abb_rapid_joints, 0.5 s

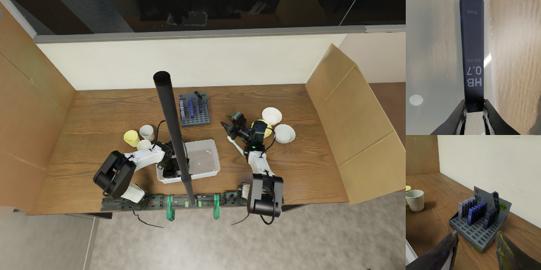R joints -9 67 27 30 -55 -16, 334 -169 234, 70 71 -10, 71 -69 11, 39. L joints -38 86 40 -47 16 54, 132 95 21, -21 -18 -96, -98 1 21, 18. Camera -166 -43 1007, 48 -2 -88, -4 -100 0
T_ROB_R: MoveAbsJ [-9.0,66.7,27.2,30.0,-54.6,-15.6], vmax, fine, tool0;
T_ROB_R: g_MoveTo 38.7;
T_ROB_L: MoveAbsJ [-37.7,85.7,40.0,-46.6,16.1,53.5], vmax, fine, tool0;
T_ROB_L: g_MoveTo 18.2;

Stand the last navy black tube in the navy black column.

T_ROB_R: g_MoveTo 39.0;
T_ROB_L: MoveAbsJ [-34.6,92.7,47.6,-42.4,17.3,56.0], vmax, fine, tool0;
T_ROB_L: g_MoveTo 15.1;
